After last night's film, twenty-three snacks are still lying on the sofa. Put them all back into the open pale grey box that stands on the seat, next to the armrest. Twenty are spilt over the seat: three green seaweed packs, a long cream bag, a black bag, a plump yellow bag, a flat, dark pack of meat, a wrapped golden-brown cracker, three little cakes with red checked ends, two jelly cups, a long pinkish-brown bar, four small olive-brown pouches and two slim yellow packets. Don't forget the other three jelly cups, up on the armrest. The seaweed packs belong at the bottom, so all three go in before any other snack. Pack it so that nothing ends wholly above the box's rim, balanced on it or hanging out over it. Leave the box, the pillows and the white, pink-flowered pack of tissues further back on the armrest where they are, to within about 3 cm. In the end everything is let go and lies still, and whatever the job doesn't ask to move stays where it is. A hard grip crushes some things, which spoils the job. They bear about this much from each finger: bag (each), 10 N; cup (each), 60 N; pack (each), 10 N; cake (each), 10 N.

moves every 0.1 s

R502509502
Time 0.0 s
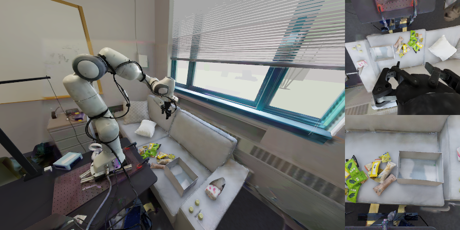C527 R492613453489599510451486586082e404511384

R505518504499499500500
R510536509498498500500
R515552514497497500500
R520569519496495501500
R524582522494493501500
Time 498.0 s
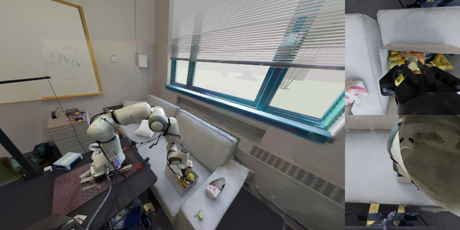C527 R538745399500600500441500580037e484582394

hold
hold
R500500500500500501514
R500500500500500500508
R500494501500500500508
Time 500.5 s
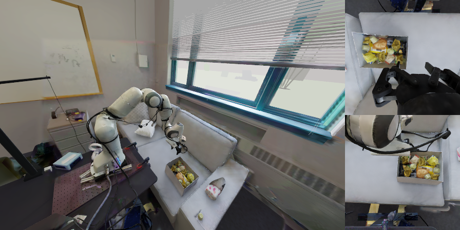C527 R522715446491599495438499579082e467556421

R502499497497503500500
R502499498497503499500
R502500500
R502500501
R502501501
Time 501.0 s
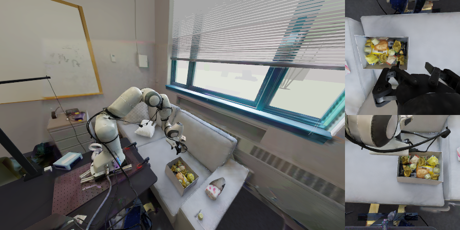C527 R522715445492599493441501581082e466556422

R502501500
R502501500
R502501499
hold
hold
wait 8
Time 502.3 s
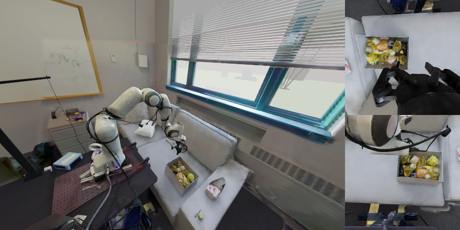C527 R523715445492599492441501581082e466556422

hold
hold
R500501502
R500501502
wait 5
R503501491501500500480
R507502482501501500480
R514504464501503499483
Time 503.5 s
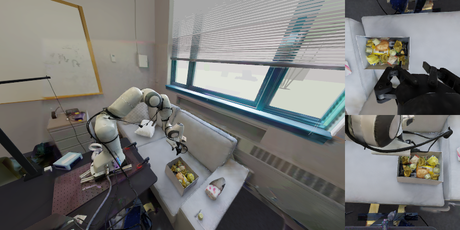C527 R523715443492599493442501582067e467557421

R520505450501504498492
R527507434501506496500
R531509423502507494500
R533510416502509493500
R533510413502510492500
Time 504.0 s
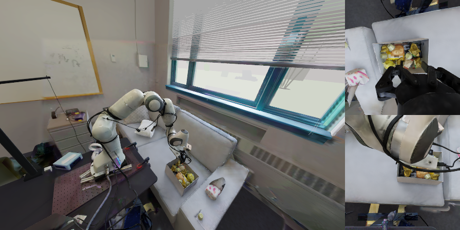C527 R533718421494600494451502587062e473559410

R532510414503512492500
R533510416503512491500
R535510419503513491500
R537511421504513491500
R538511423504513491500
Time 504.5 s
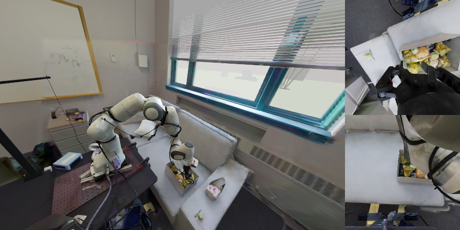C527 R545721383502600497469504595062e479564389

R539512422505513491500
R540513421505512492500
R541513421504511492500
R541514421504509493500
R540515422504508494500
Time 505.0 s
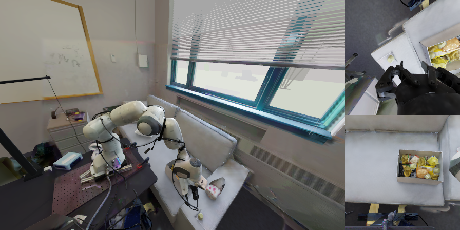C527 R556724354510600499485502599062e480571370

R538522432503505496500
R537529440502502497500
R532538460
R528544476
R523541491501497498500
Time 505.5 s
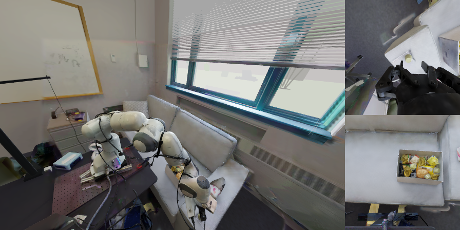C527 R565733330512599501491500600062e479588358

R518535499501497498500
R515523501501497498500
R512512501
R509504501
R507500502
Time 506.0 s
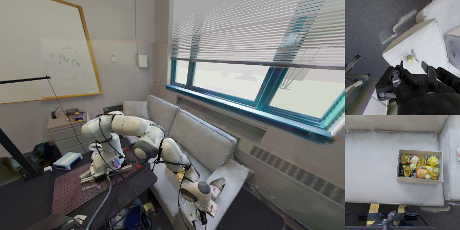C527 R568741329513599501491500600062e479599358

R505499502
R503500503
R501501502
R500502502
R499501501
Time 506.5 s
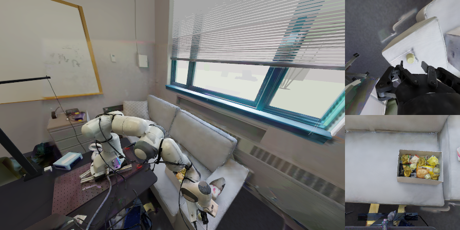C527 R569740329514599502489499599062e479599358

R500501501
hold
hold
hold
hold
